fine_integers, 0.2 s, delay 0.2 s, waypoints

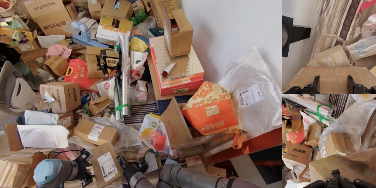R 292 137 282, 70 45 -56, -55 -16 -82, 1. L 264 289 280, 2 -22 -98, 97 25 -3, 55. Camera 148 43 1115, 54 -12 -83, -22 -98 0
29213,13663,28155,-18394,12115,-4777,84,26412,28892,28031,18155,23624,-2363,5456

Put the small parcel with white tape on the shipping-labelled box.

27621,11149,31805,-18404,12126,-4781,47,26007,30845,32248,18175,23596,-2364,5454
